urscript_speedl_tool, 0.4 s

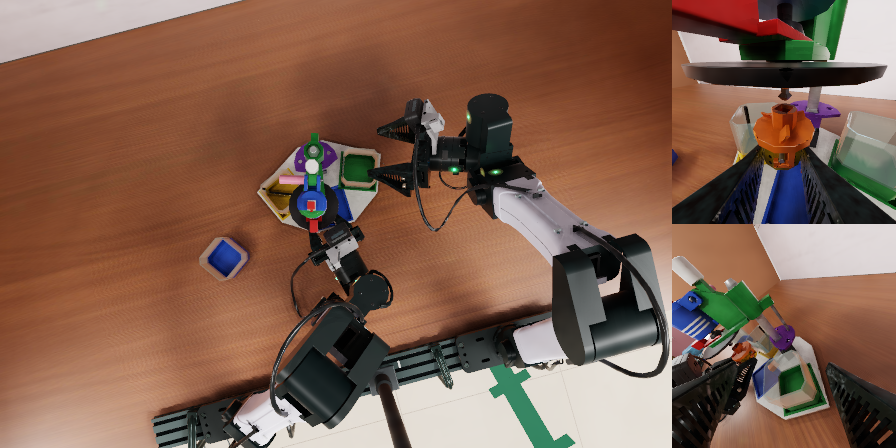R 76 769 157, -96 28 9, 22 47 85, 93. L -34 823 61, -50 3 87, 87 0 50, 36. Camera 888, 0 100 4, 100 0 0

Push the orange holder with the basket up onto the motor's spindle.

speedl(in_tool([0.000, 0.000, 0.000, 0.00, 0.00, 0.00]), a=5) # right
rq_move(0) # right
speedl(in_tool([0.037, 0.003, -0.002, -0.02, 0.00, -0.02]), a=5) # left
rq_move(187) # left
